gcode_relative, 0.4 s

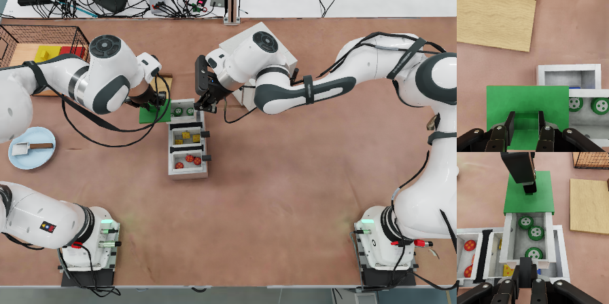R 391 127 205, -4 57 -82, 100 7 0, 17. L 385 289 205, 13 -5 -99, 5 -100 5, 32. Camera -90 27 1044, 34 0 -94, 0 -100 0

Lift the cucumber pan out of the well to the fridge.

T1 G91 G1 X0.3 Y0.2 Z0.7 A0.0 B0.0 C0.0 S0.2
T2 G91 G1 X0.9 Y-32.8 Z1.1 A-0.5 B-0.7 C-0.6 S0.0
